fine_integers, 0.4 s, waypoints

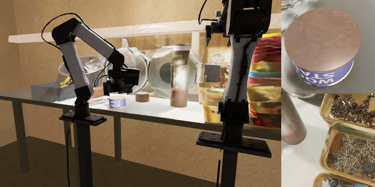R 307 -230 340, 65 27 -71, 33 -94 -6, 93. L 189 232 94, 70 40 -59, 54 -84 7, 94. Camera -654 -284 280, 89 41 -19, 42 -91 0
30682,-23020,34024,-27140,-4247,-10969,9317,18860,23223,9406,-25180,-7845,-13053,9400

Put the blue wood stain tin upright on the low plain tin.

26785,-33434,31000,-30230,-998,-7966,9400,18760,23751,8750,-24281,-7883,-13907,9400
